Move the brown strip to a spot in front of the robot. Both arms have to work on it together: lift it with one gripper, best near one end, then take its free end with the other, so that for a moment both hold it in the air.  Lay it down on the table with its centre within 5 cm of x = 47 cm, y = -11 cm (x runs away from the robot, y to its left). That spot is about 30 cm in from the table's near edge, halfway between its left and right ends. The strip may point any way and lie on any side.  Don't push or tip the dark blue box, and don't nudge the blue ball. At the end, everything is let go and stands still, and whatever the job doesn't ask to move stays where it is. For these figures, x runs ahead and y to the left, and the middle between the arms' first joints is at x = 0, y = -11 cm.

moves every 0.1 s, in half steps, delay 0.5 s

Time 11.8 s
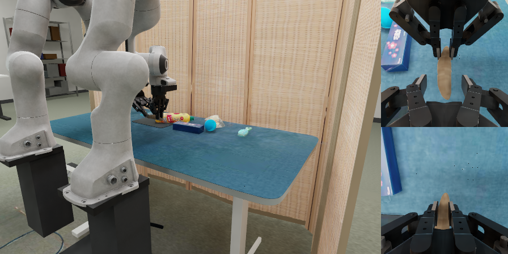C516 R458585560500600500445500416015e452448470 L446583568559570459443499418051e368449530

L500500502500500500484
L500500502500500500484
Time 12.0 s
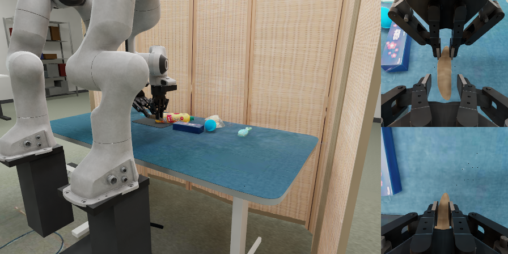C516 R458585560500600500445500416015e452448470 L446583568559570459443499418035e368449529

R500514500 L500514502500500500484
R500528500 L500528500
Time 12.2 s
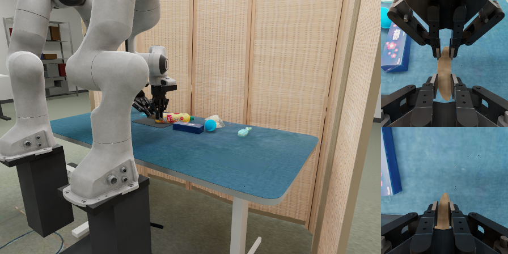C516 R458585560500600500445500416015e452448470 L446583568558570459443499418018e368449529

R500548502 L502550502
R500558502 L502558502
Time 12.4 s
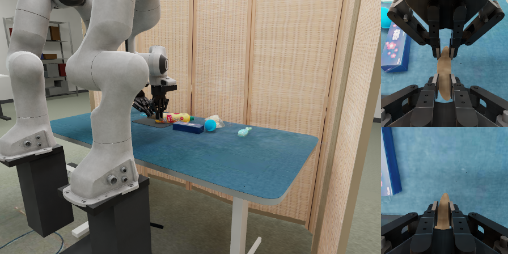C516 R458585560500600500445500416015e452448470 L446583568558570459443499418016e368449530

R502556502 L502558502
R500552502 L502552502
R501538504 L503538505
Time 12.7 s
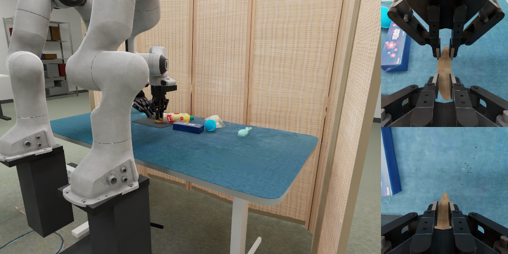C516 R458586560500600500445500416015e452448471 L446584568558570459443499418016e369450530

R501528504 L501528504
R502516502 L502516502
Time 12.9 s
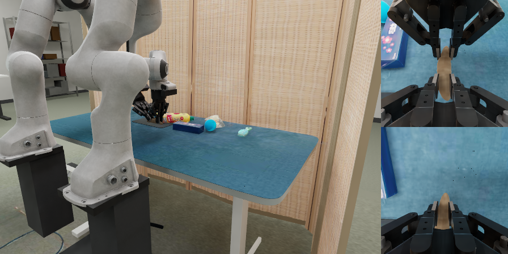C516 R458591560500600500445499416015e454451474 L446590568558570458443499418016e372452533

R500510502 L502510502
R500506502 L502504502
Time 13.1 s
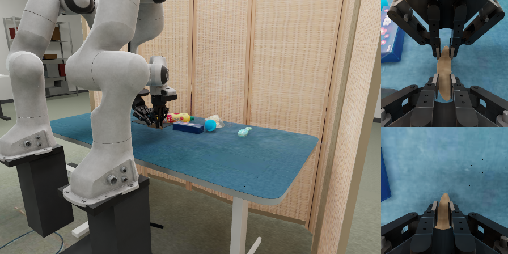C516 R458596560499600500445499416015e455453477 L446594567558570458443499418016e374455535

hold
hold
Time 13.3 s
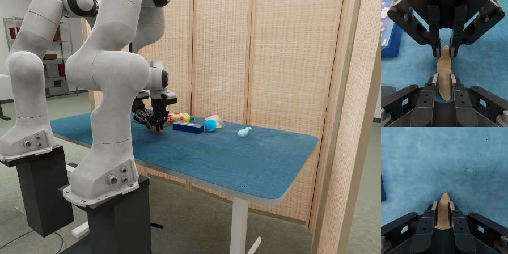C516 R458601560500600500445499416015e456455480 L446599568558570459443499418016e377457537

hold
hold
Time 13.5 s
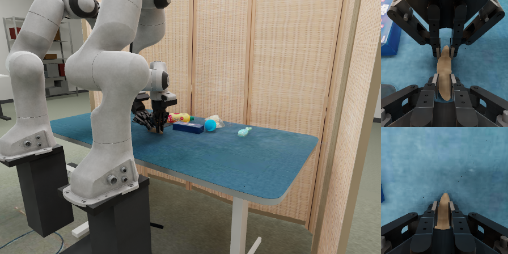C516 R458602560500600500445499416015e456456481 L446601568558570459443499418016e378458538

R500500500500498500538 L502500500502500498537
R500498500500498500538 L502498500500500498537
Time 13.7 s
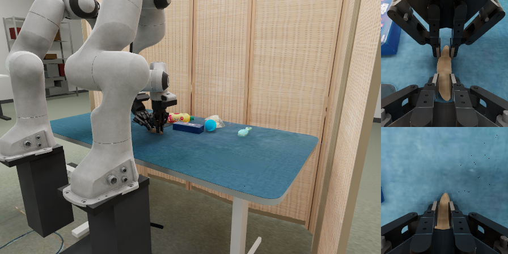C516 R458603560500600500445500416015e456456481 L446601568558570459443499418016e378459538

R500492498500498500537 L498492502500500500537
R500486498500500500529 L491486503500500500528
R505460497500500500520 L478462511500500500519
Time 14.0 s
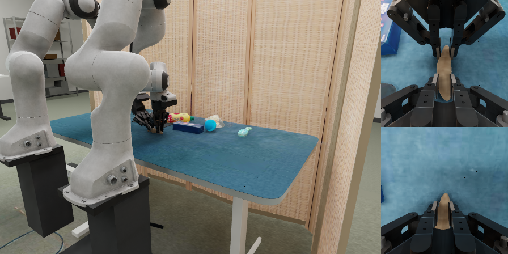C516 R458603560500600500445500416015e456456481 L446601568558570459443499418016e378459538

R505440495500500500512 L467442515500500500509
R516414486 L452416523
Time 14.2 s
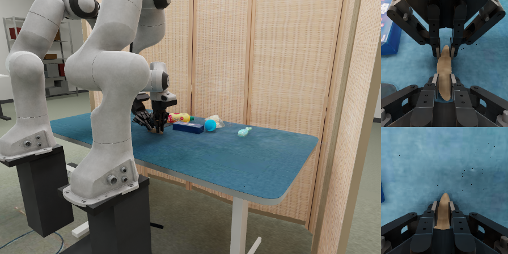C516 R458603560500600500446500416020e456456481 L446601568559570459443500418020e378459538

R523404479 L443404528
R530408476498500502533 L441408525498502502532
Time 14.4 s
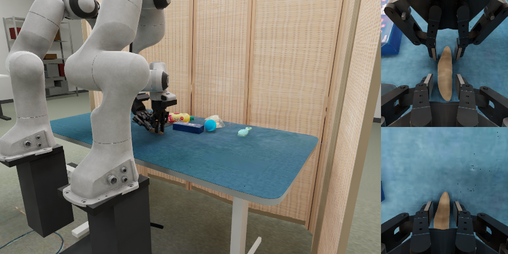C516 R458602560500600500446500416036e456456481 L447601569559570459443500418039e377458538

R530420476498500502533 L448418522498502502532
R523448481500500502530 L463444515498500502529
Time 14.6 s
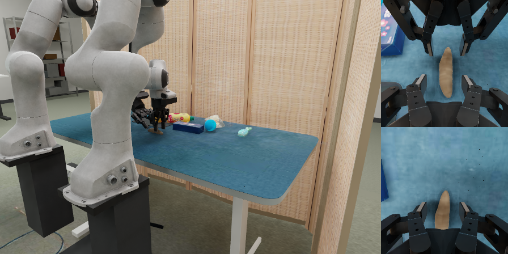C516 R458598560500600500446500416050e455454478 L445597570559570460444501417053e375456537

R519464485500500500522 L474462508498500500520
R508486489500500500513 L486484498498502500511
